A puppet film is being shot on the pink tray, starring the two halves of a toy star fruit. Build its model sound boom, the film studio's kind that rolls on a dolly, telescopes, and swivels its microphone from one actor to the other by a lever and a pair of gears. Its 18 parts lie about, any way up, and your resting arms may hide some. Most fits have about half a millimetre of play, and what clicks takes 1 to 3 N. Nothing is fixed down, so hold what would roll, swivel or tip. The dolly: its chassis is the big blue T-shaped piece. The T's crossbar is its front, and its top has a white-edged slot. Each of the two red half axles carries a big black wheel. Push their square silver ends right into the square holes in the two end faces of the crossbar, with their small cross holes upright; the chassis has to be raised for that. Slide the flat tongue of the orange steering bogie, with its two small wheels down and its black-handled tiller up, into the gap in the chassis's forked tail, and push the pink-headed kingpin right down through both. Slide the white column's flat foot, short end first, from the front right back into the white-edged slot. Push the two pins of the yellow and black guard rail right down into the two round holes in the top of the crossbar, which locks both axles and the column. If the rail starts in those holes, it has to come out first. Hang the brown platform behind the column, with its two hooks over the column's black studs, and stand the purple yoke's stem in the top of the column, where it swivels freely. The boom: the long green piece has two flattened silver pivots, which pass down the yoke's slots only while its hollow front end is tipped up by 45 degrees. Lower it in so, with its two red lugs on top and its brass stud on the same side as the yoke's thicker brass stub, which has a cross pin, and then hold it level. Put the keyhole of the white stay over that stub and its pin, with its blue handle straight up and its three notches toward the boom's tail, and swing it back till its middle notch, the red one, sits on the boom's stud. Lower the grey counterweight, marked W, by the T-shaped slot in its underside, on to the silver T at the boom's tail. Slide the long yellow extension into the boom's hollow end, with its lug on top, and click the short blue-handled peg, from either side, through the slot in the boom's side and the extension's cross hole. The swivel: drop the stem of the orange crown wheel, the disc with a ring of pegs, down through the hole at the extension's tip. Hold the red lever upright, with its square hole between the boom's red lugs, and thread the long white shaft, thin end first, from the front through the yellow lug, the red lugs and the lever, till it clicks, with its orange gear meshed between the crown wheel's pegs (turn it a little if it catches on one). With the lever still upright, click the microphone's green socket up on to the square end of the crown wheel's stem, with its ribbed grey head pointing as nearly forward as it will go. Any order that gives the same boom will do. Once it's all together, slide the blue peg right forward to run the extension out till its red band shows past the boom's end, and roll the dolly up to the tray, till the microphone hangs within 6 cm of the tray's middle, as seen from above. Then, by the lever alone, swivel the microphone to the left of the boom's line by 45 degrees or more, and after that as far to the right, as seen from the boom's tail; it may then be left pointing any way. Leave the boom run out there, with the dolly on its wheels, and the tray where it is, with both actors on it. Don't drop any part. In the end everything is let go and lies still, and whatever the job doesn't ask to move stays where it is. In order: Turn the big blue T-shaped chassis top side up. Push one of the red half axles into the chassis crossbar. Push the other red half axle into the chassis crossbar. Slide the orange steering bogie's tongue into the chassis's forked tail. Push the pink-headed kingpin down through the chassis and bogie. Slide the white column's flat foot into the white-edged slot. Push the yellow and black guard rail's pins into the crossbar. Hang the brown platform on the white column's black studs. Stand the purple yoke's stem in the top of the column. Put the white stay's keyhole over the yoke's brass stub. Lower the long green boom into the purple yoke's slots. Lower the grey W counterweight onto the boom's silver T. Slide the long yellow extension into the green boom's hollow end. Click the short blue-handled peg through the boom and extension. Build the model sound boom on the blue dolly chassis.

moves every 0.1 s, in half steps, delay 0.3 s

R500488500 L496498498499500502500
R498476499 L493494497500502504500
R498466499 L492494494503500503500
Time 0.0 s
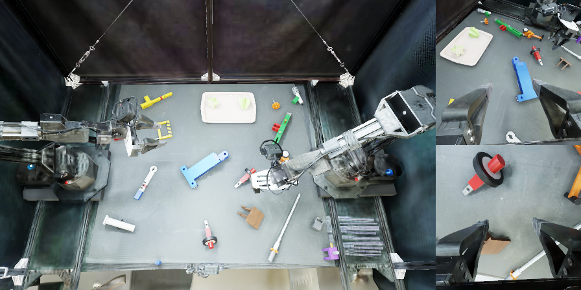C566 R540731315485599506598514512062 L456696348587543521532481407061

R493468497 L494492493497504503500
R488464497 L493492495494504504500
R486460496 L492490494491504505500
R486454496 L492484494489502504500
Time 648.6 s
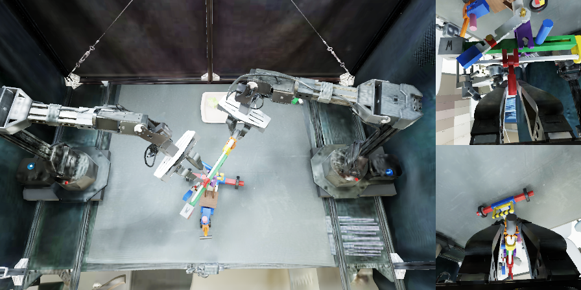C566 R513691345489598481585499447022 L490682307562571466553494585012

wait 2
R502488505
R501476507
R505468509
R506466511
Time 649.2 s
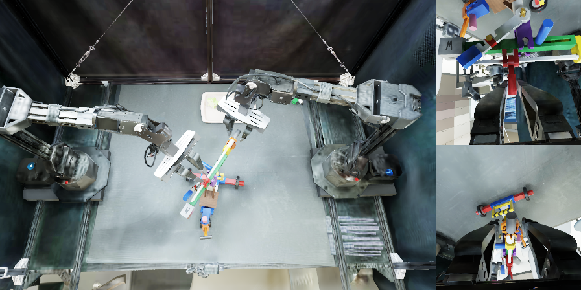C566 R513691345489598481585499447031 L490682307562571466553494585012

R511468516
R515468520
R515472520
R520480524501496503500
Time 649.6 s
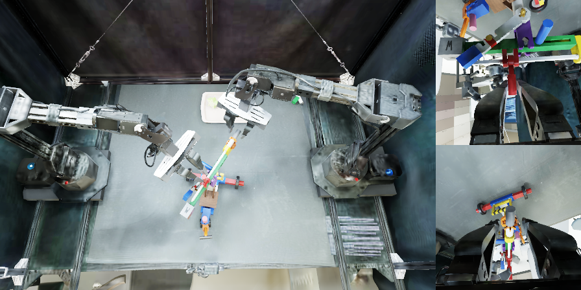C566 R513687345490598481585498447031 L490682307562571466553494585012

R522490525503494503500
R526496526503492503500
R530502526502492501500
R531508524500492500500
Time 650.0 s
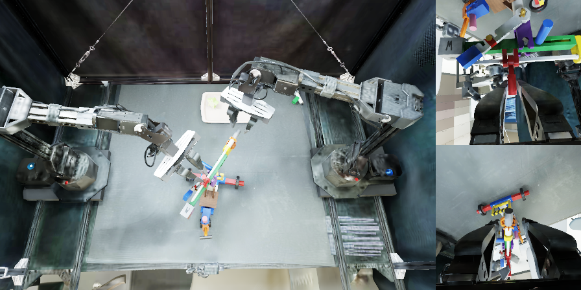C566 R516684348490598480585498448031 L490682307562571466553494585012

R531508524500492500500
R530510522502490501500
R530516522502490501500
R530516522502490501500
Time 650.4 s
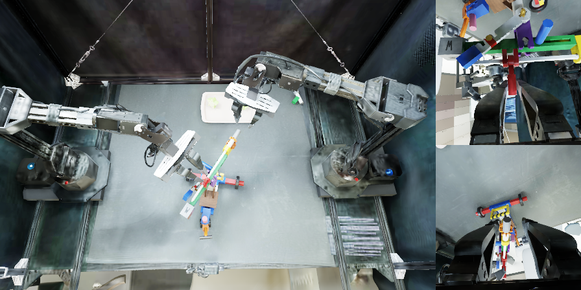C566 R519684353490598481588499453031 L490682307562571466553494585012

R531516524502490501500
R531514524502490501500
R530516522500490500500
R529516523500492500500
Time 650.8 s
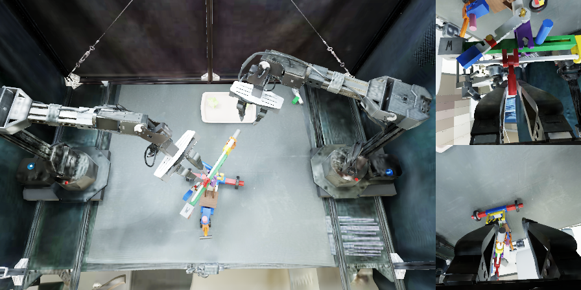C566 R523686356491598481591500458031 L490682307562571466553494585012

R530516522500492500492
R530516522502490501493
R530516522502490501495
R531518520502490501500
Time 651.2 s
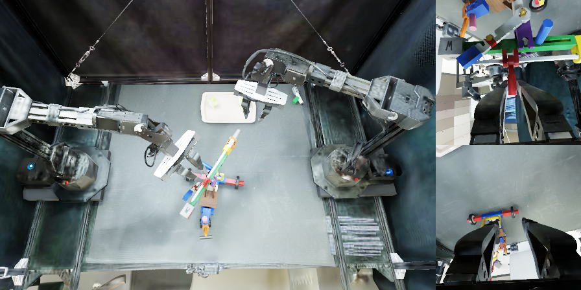C566 R527689360492598480594500465029 L490682307562571466553494585012

R530518522502490501500
R530518522500490500500
R530518522500490500500
R530516522502490501500
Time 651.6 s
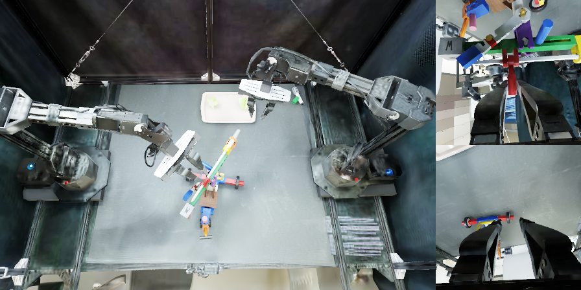C566 R531692364493598481596501471024 L490682307562571466553494585012

R523512517
R524512515502488501500
R525514517503478499500
R531518520502472501500
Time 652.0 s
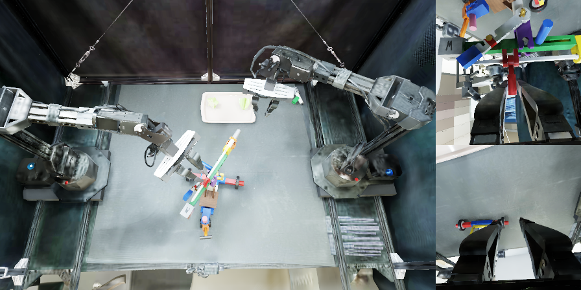C566 R535694367494598481597502478024 L490682307562571466553494585012

R522514514500482500500
R521514511503478499500
R519514511503466499500
R521516511502456501500
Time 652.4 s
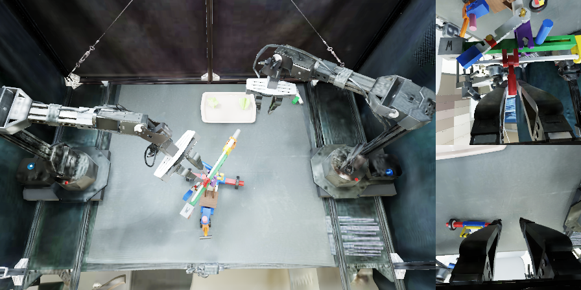C566 R538696370495598481599503489024 L490682307562571466553494585012

R523518512503456499500
R522520514503456499500
R523520512503456499500
R522520514503456499500
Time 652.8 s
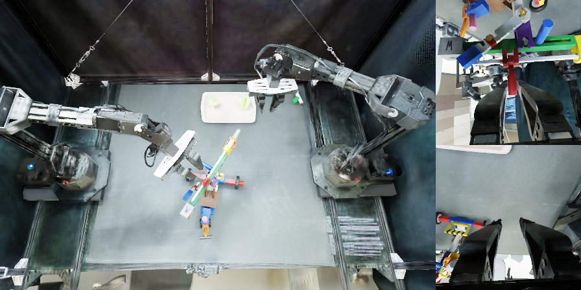C566 R540697372498599483599505513024 L490682307562571466553494585012

R522518514504456500500
R520520513503456499500
R522518514502456501500
R522518514502456501500
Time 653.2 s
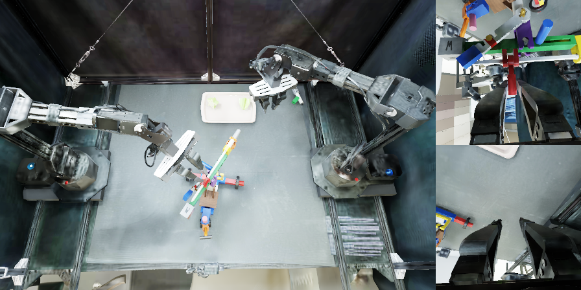C566 R543699374501599486591505541024 L490682307562571466553494585012

R522518514502456501500
R520518513504456502500
R521516511504456500500
R521514511504456502500
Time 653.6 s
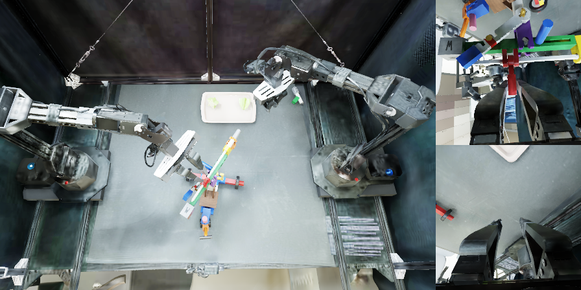C566 R545701377504599489576505565024 L490682307562571466553494585012

R521514511504456502500
R520512513504456502500
R520512513504456502500
R521512511504456502500
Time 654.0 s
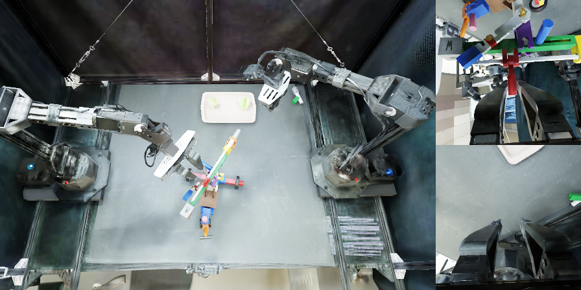C566 R547703379506600492557504582024 L490682307562571466553494585012

R523512512503456503500
R523512512503456503500
R523510512504456502500
R519512511504456502500
